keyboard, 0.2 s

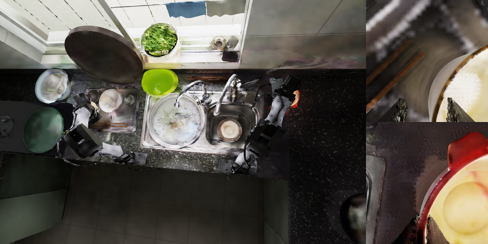R 309 1095 360, 9 94 33, 99 -13 9, 8. L -755 1103 296, -45 89 1, -63 -33 70, 36. Camera 1155, -17 96 22, 99 17 0

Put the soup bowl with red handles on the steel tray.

R> d1 r24 w1 i1 l1 x8 L> d2 f3 s3 k1 x1
